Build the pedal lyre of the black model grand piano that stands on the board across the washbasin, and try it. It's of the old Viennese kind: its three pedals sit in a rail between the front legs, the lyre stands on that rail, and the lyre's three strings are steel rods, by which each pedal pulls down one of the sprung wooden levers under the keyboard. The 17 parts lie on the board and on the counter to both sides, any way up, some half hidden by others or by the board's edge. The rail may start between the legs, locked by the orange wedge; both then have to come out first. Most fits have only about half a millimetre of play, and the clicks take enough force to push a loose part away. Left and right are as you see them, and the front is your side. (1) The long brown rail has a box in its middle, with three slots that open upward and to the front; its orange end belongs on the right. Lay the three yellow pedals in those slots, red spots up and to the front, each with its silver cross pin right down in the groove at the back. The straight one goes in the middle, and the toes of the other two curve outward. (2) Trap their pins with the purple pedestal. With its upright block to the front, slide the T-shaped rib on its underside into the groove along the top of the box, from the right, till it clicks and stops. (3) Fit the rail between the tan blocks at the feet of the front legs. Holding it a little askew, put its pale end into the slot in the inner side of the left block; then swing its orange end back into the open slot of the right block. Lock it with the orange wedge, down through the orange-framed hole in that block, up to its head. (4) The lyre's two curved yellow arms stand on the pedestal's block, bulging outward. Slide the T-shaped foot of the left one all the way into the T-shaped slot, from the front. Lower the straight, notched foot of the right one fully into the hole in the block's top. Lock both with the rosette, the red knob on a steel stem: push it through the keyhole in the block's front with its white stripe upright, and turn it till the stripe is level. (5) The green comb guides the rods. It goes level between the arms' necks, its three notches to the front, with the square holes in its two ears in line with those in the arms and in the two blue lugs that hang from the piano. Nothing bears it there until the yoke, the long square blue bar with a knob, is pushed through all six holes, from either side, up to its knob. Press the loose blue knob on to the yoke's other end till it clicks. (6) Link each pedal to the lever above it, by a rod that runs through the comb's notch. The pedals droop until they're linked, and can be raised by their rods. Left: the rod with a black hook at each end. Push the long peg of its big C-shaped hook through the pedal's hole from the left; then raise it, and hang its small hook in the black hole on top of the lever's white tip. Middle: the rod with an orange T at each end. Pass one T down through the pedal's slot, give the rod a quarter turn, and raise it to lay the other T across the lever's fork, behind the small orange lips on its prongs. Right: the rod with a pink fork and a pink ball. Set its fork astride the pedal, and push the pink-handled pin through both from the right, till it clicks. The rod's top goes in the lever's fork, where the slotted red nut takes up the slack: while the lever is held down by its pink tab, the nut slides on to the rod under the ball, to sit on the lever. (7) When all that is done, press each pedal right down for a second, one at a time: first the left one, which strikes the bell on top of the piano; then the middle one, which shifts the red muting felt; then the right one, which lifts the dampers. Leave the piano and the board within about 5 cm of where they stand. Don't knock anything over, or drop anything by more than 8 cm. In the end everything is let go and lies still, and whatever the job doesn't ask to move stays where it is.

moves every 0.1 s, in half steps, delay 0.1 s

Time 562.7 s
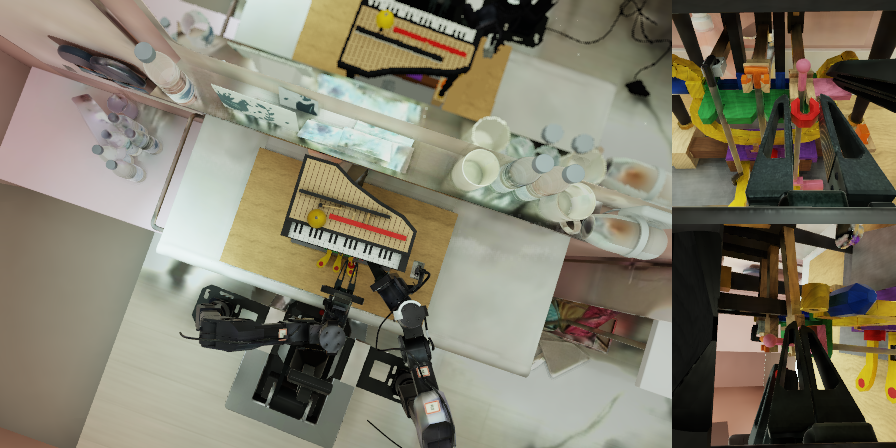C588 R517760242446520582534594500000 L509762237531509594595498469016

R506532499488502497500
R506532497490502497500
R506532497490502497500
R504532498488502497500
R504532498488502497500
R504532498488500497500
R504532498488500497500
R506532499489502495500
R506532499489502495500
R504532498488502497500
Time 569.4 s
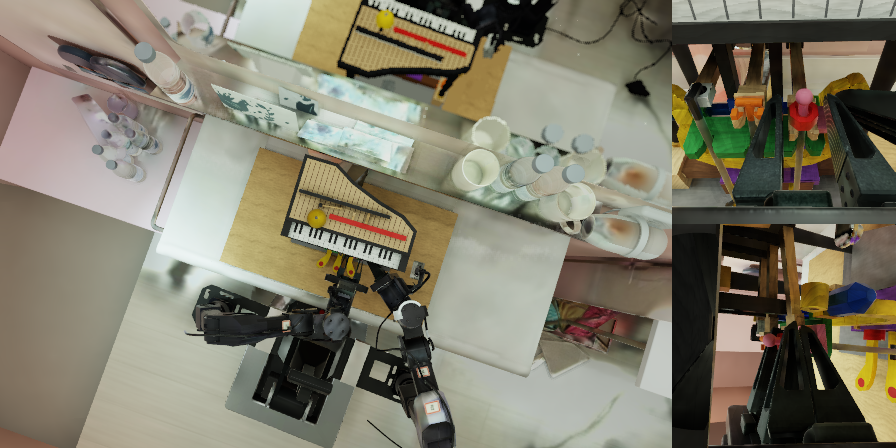C588 R517760242446520582534594500000 L511761244532510594595498468024

R506530499490502497500 L498498496
R504530500490502497500 L497498492
R504530500490502497500 L497496488
R506530499490502497500 L496498484
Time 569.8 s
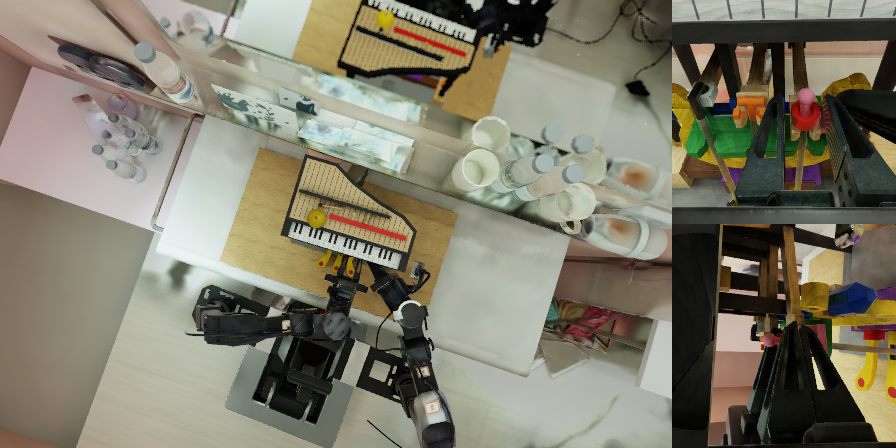C588 R517760242446520582534594500000 L511761244531510595595499469024

R504530500490500497500 L495498478
R504530498490500497500 L493496477
R506530499490502497500 L493492477
R506530499490502497500 L493494479
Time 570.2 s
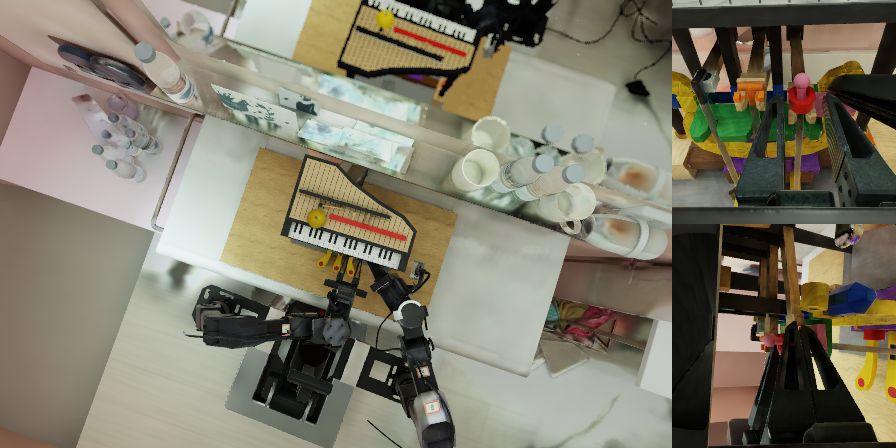C588 R517760242446520582534594500000 L510761241531510595595500469024

R504530500490502497500 L494496481
R504530500490502497500 L494496487
R504530500490500497500 L494496487
R504530500490500497500 L494494485
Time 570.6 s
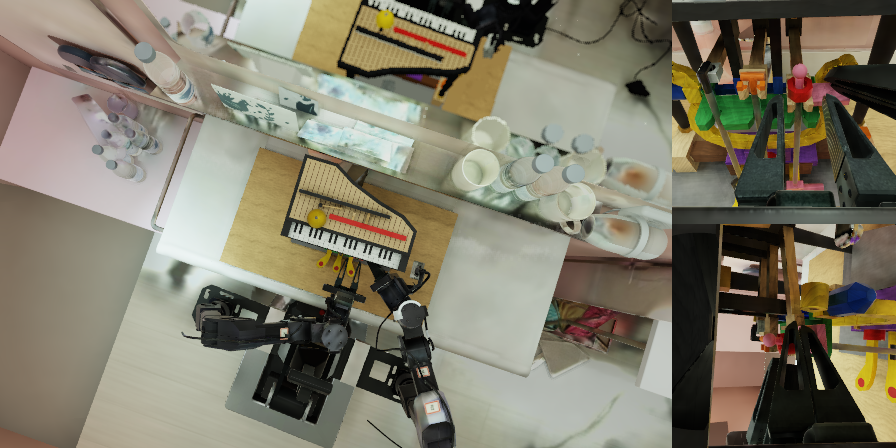C588 R517760242446520582534594500000 L509761238531510595595500469024

R506530499490502497500 L494494481
R504530500490502497500 L496496486
R504530500490502497500 L497498492
R504530500490502497500 L498498496
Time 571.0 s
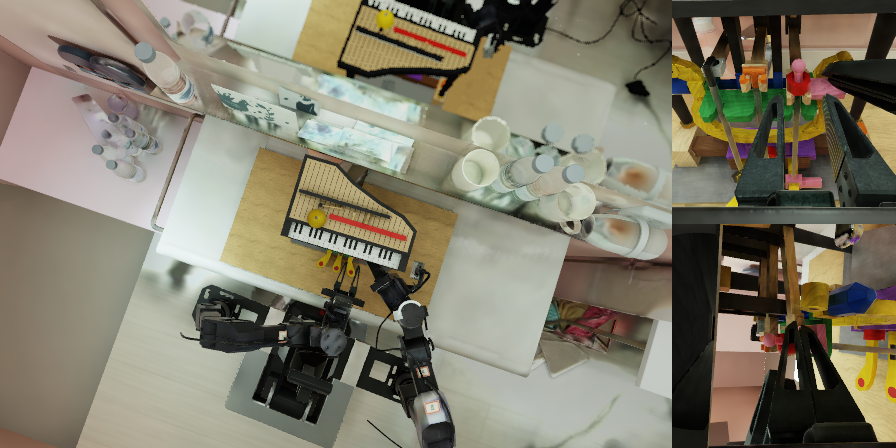C588 R517760242446520582534594500000 L509761236531509595595499469024

R504530500490500497500 L498496498
R504530498490500497500 L498496498
R506530499490502497500 L498496498
R506530499490502497500 L498496498
R504530500490502497500 L498496496
R504530500490502497500 L498496498
R504530498490500497500
R504530498490500497500
R506530499490502497500
R506530499490502497500
R504530500490502497500
R504530500490502497500
R504530500490502497500
R504530498490500497500
R504530498490500497500
R506530499490502497500
R506530499490502497500
R504530500490502497500
R504530500490502497500
R504530500490500497500
R504530498490500497500
R506530499490502497500
R506530499490502497500
R504524500490502497500
R504518500490502497500
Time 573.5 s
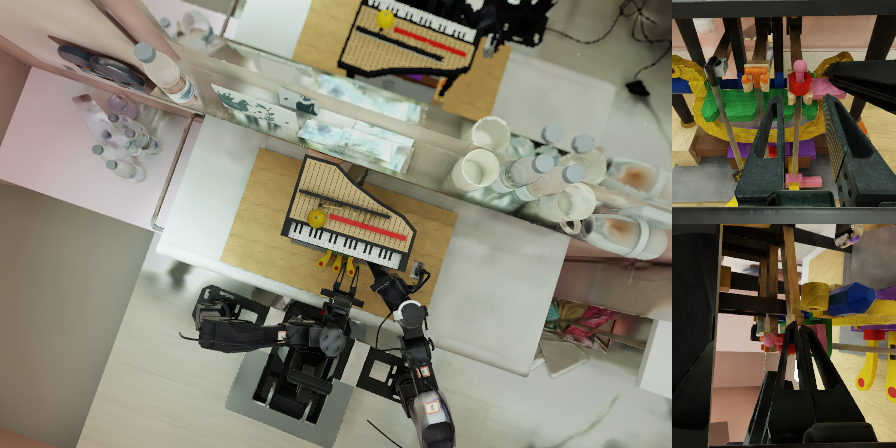C588 R517760242446520582534594499000 L509760235531509595595498469024

R504514500490500497500
R504510500490500497500
R506508499492502497500
R504504500494502499500
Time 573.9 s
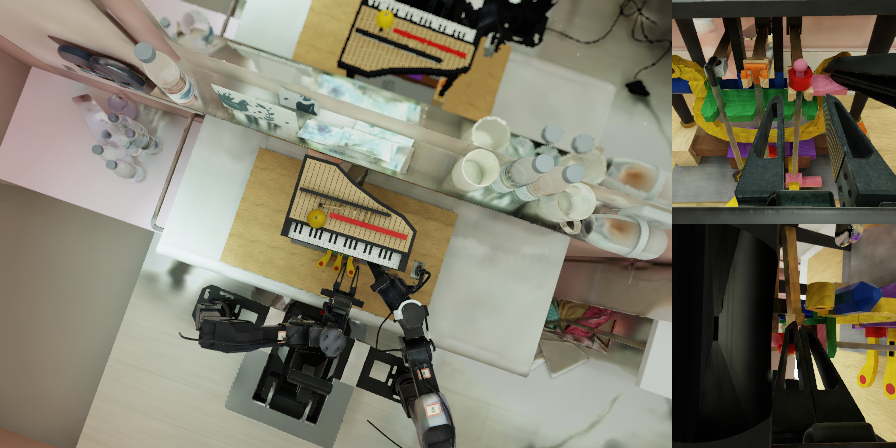C588 R517759242446522581535594497000 L509760235531509595595498469024

R504502500494502499500
R504498500
R504496500
R504494500
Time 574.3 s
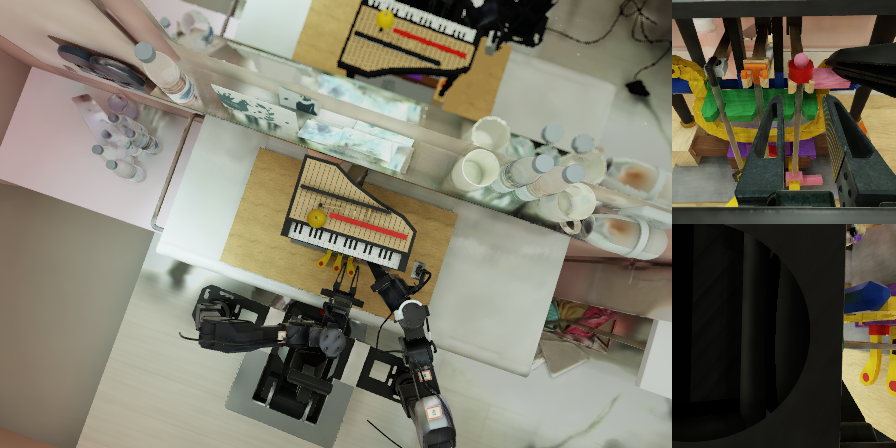C588 R517757242446523581535594496000 L509760235531509595595498469024

R504494498
R506492497
R509492491
R514490484
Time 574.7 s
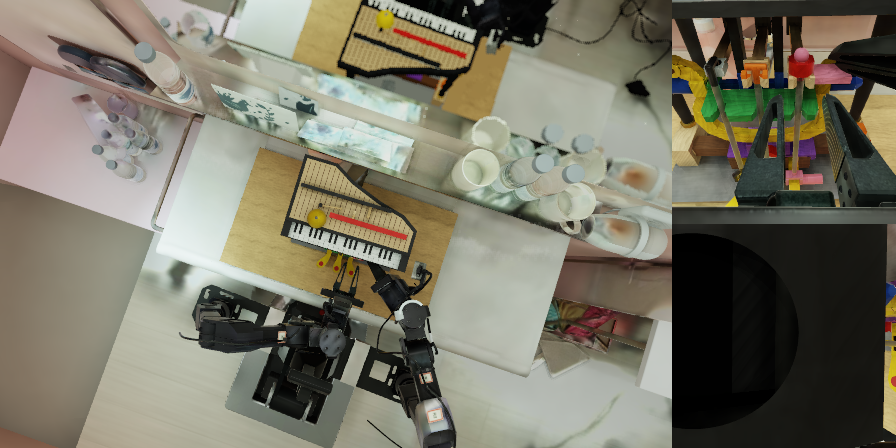C588 R517756241446525580536593494000 L509760235531509595595498469024

R520492478
R523488473
R523490475
R516496482
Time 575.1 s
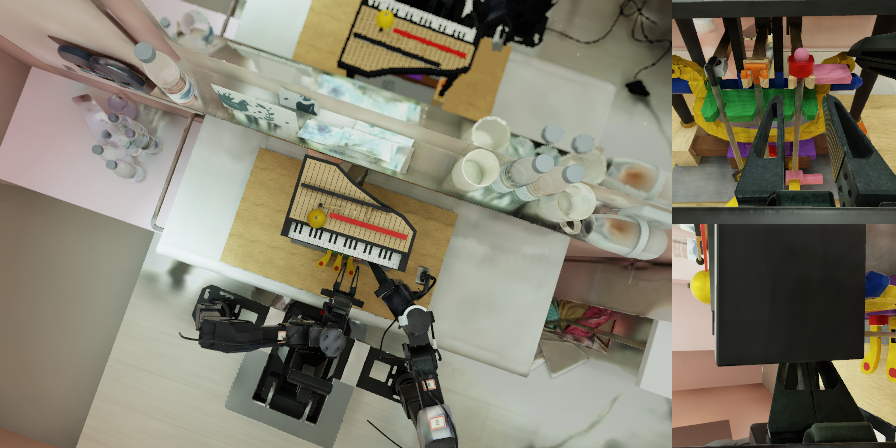C588 R519754238446525581535593494000 L509760235531509595595498469024

R514498486
R514500486
R516500484
R516498482
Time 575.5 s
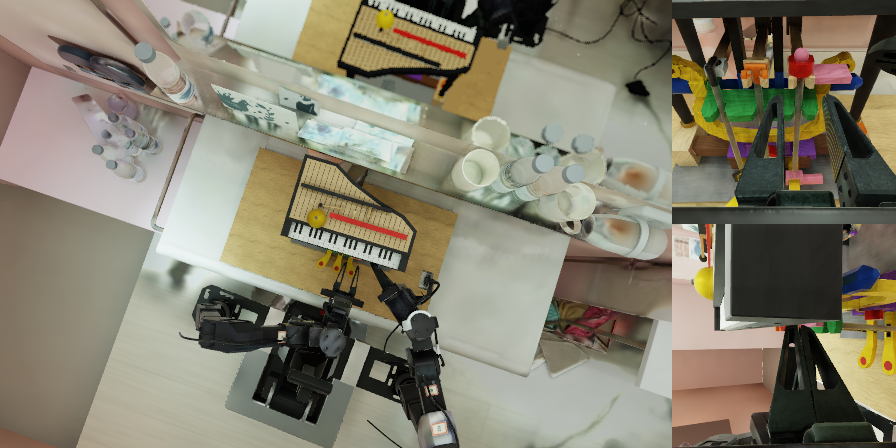C588 R521754236446525581535593494000 L509760235531509595595498469024

R516498482
R513498486
R509500493
R505502495
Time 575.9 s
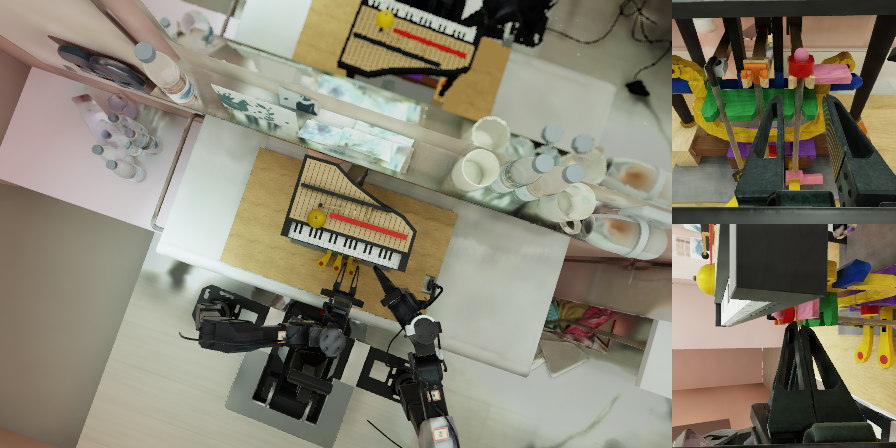C588 R523753234447525581535593494000 L509760235531509595595498469024

R506504497
R506502497
R506502497
R506502497
R506502497
R506502497
R506502497
R504500498
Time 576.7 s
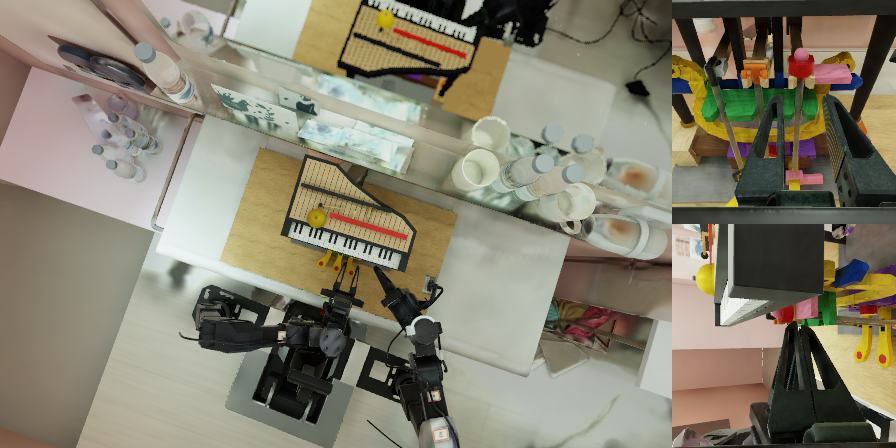C588 R523753233447525581535593494000 L509760235531509595595498469024

hold
hold
hold
R519498490498502500500 L504502500498506504477
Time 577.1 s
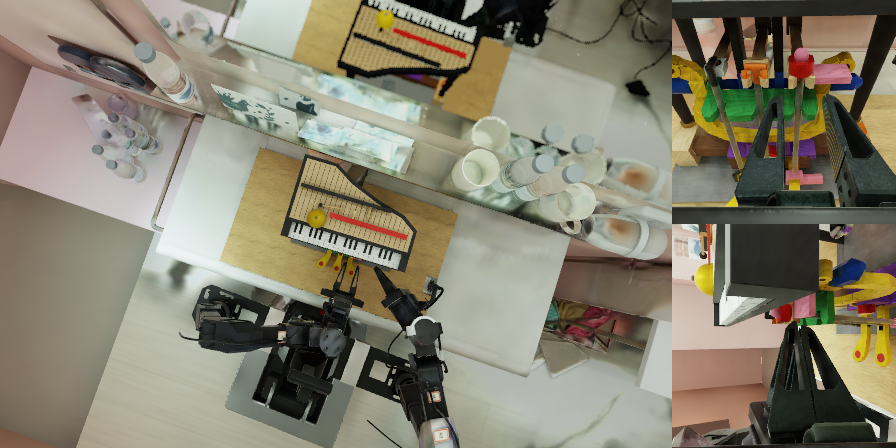C588 R523753233447526581535593494000 L509760235531509595595498469024

R536498480496504500500 L506504499497512506477
R553490468498508500500 L504508502495514511491
R559486457500510500500 L502510500493516513500
R559484455500510500500 L502510502491516513500
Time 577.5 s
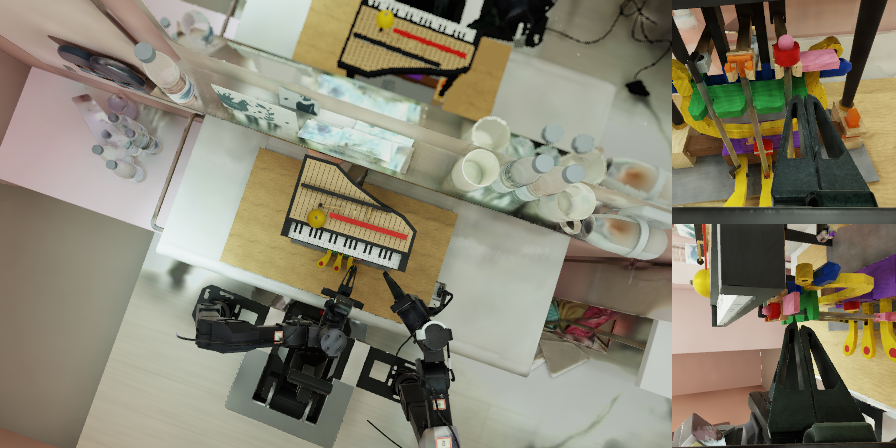C588 R530753229449528581535593490000 L510763234539514591591503460000

R556482449502510502500 L498512500489516513500
R554484443500512502500 L494516501489516513500
R553486439500512500500 L492516499489514513500
R547486436502512502500 L486520502487512514500
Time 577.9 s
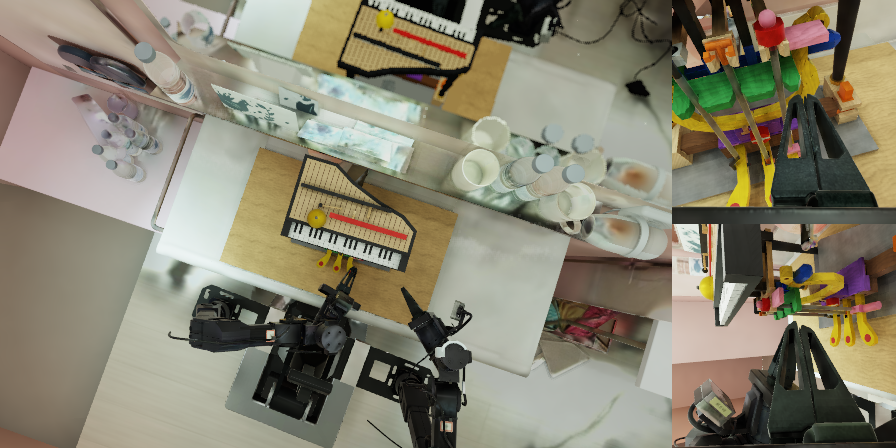C588 R540752220454529584534593487000 L510766233549525584585509448000

R542488433502514502500 L484524504484514514500
R537492433502512502500 L481522506485512512500
R527492440502510502500 L467530514482512514500
R522496447502510502500 L456544519474514517500
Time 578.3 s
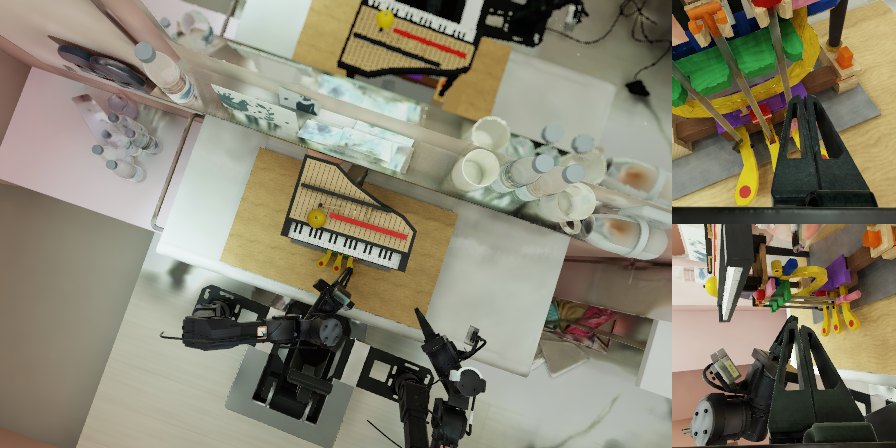C588 R548750207459528587531594484000 L506772232555542572576509436000

R512496468502506500500 L442550523470510520500
R507496487 L438546517470508518500
L459526513483504510500
L465522508485500508500
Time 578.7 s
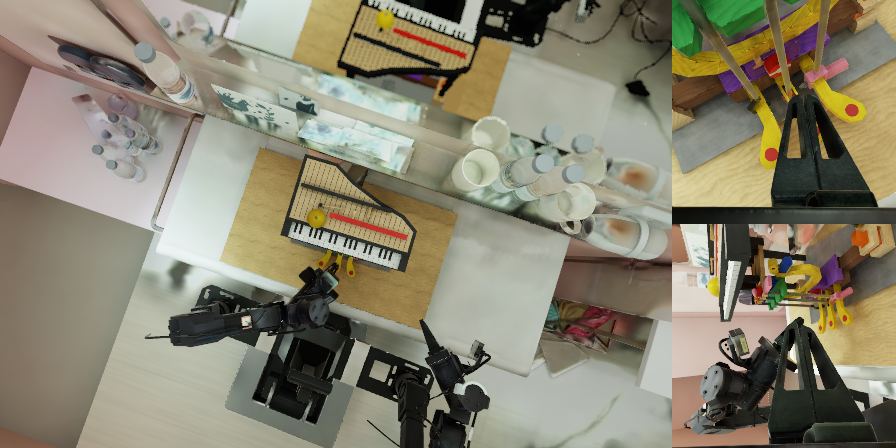C588 R550750203462528588530594484000 L497780235554559559571505430000

L466528500481504508500
L462526502481502508500
L474514505488500503500
L486516504
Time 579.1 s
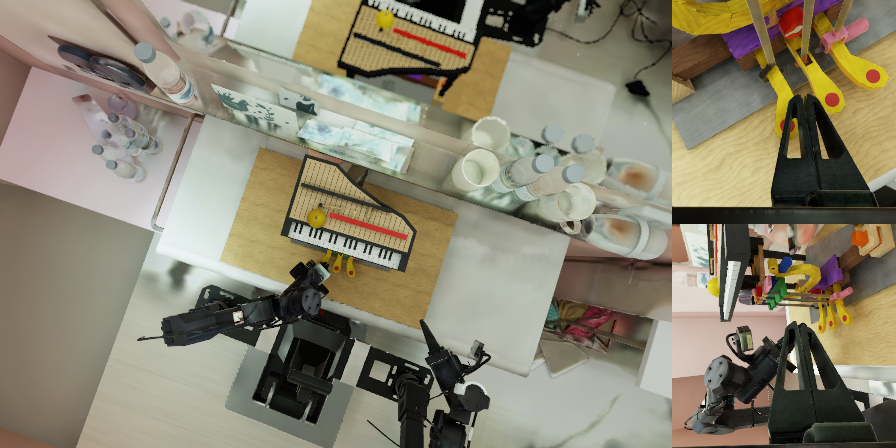C588 R550750202461528588530594484000 L491785234553569550569499428000

L490520501496500502500
L492520501
L494516503496500500500
L494512503
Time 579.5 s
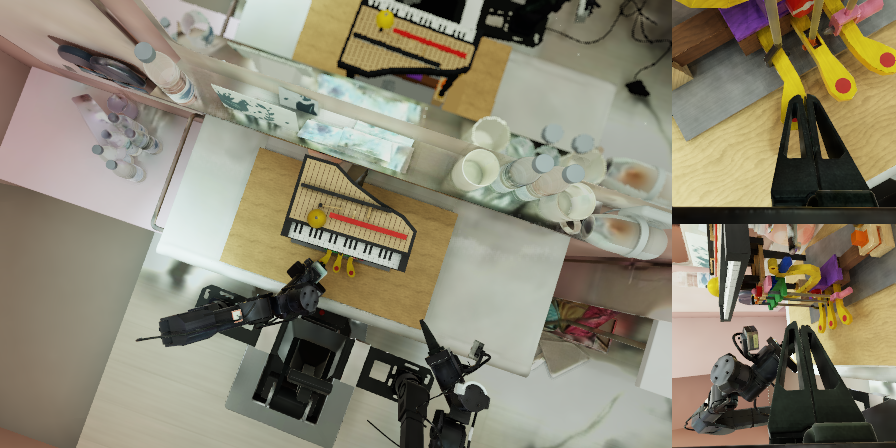C588 R550750202461528588530594484000 L489789234552571548569499427000

L496512504
L498512504
L500514504
L500508504
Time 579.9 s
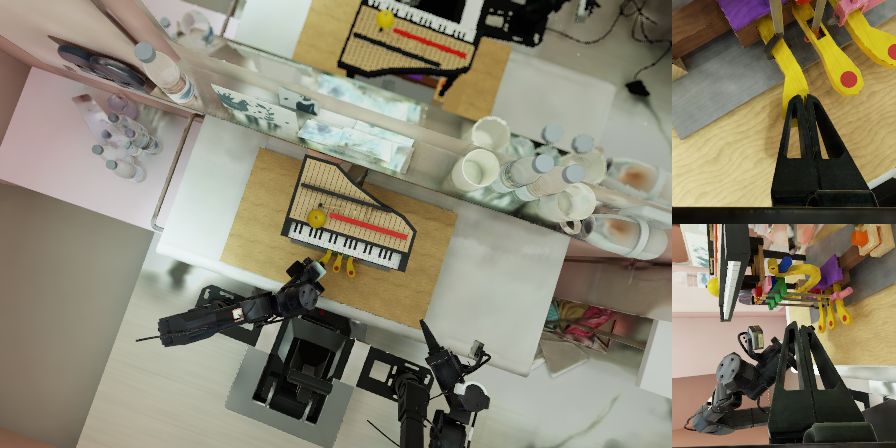C588 R550750202461528588530594484000 L488791234552571547569498427000

L500504504
hold
hold
hold
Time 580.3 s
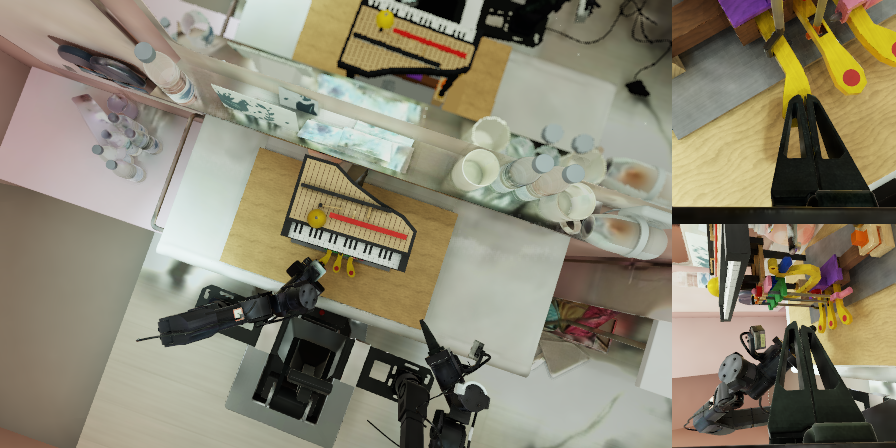C588 R550750202461528588530594484000 L488792234552571547569498427000

hold
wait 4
L500508500
L500516502
L500520502
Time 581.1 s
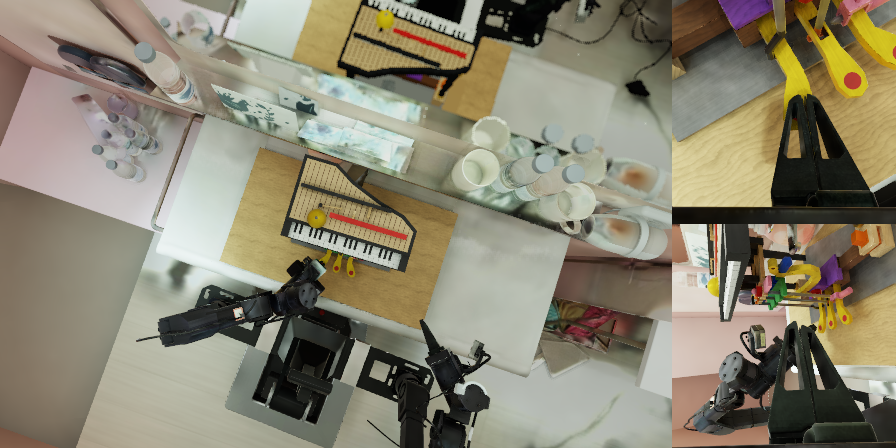C588 R550750202461528588530594484000 L489793235552571548569498428000

L500520502
L500524502
L500530500
L498528500
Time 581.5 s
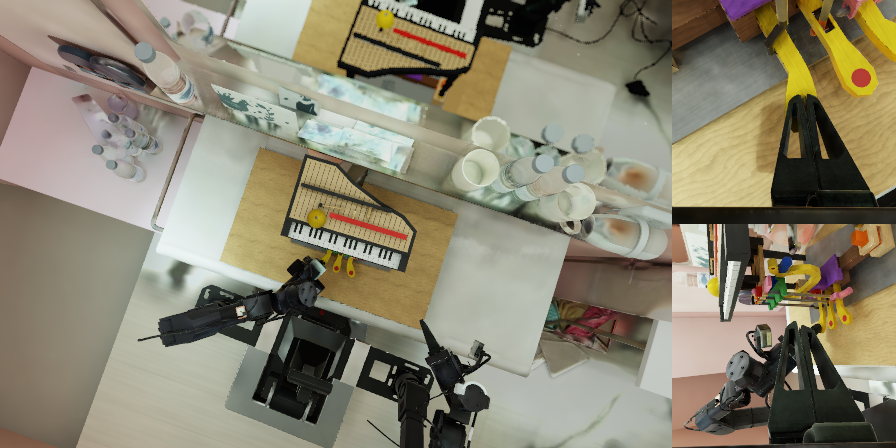C588 R550750202461528588530594484000 L489796235553570548569497428000

L498526500
L498522500
L498522500
L498522500
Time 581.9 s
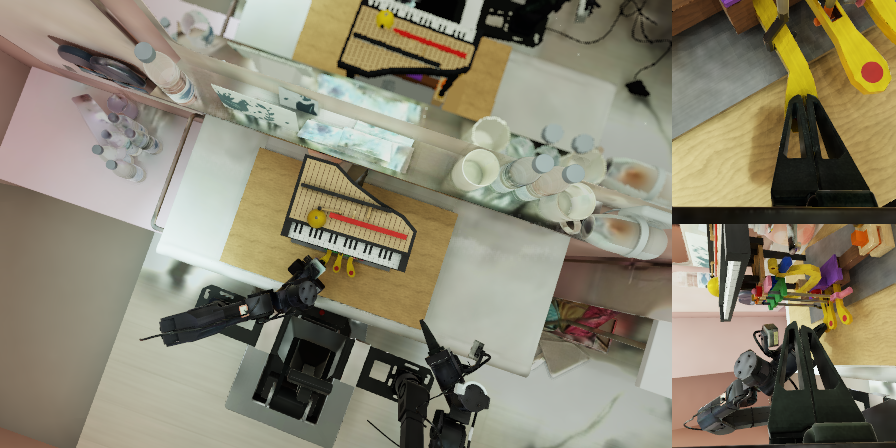C588 R550750202461528588530594484000 L489800235553570548569497428000

L498520498
L498520498
L496522498499500506500
L494522499499500506500
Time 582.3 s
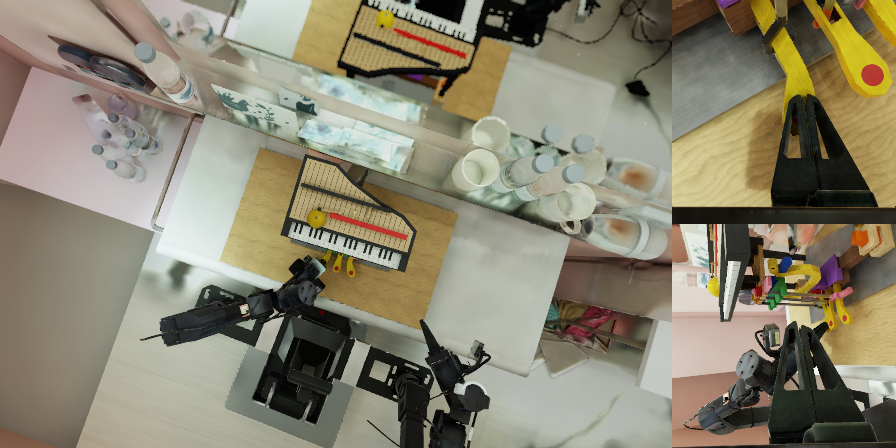C588 R550750202461528588530594484000 L489800236555568548569496428000

L494522497499500508500
L494522497499500508500
L494522497497502508500
L494522497497502508500
L494522497497500508500
